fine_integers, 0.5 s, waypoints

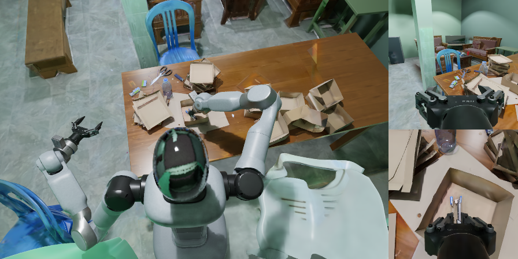R 568 -41 28, 31 21 -93, 56 -83 0, 20. L 421 474 261, 90 -34 -28, -35 -94 1, 102. Camera -172 -22 1254, 46 -2 -89, -4 -100 0
56776,-4146,2751,-28495,-8785,-5574,2005,42081,47422,26101,23181,-4107,17351,10179

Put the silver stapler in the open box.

56669,-4126,2037,-28459,-8727,-5538,3858,42081,47422,26101,23181,-4107,17351,10180
